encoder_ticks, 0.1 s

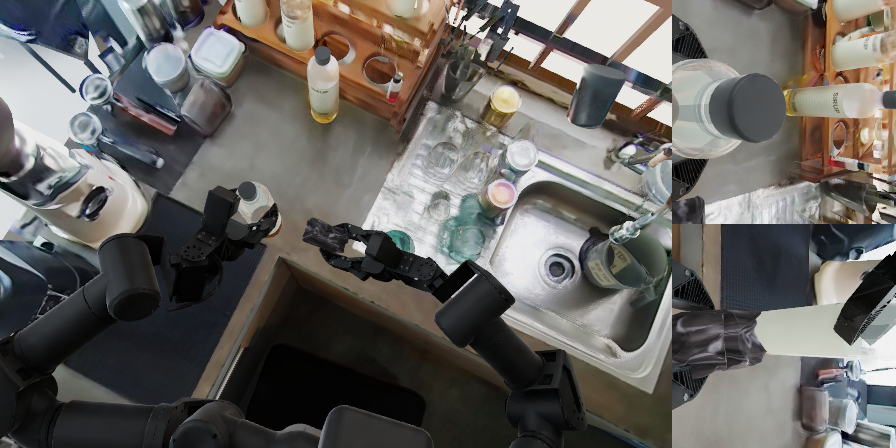R joints -51 -22 49 -117 -43 63 27, 395 178 171, 4 84 -54, 100 -6 -1, 43. L joints 79 73 99 -141 130 46 44, 398 336 249, 74 -7 -67, -8 -100 1, 67. Camera 217 104 1253, 19 7 -98, 37 -93 0
1462,1803,2609,717,1558,2762,2354,43,2948,2881,3176,444,3523,2573,2550,67

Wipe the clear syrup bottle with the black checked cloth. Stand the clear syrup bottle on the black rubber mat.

1437,1676,2603,671,1551,2741,2459,0,2932,2783,3188,478,3467,2641,2458,27
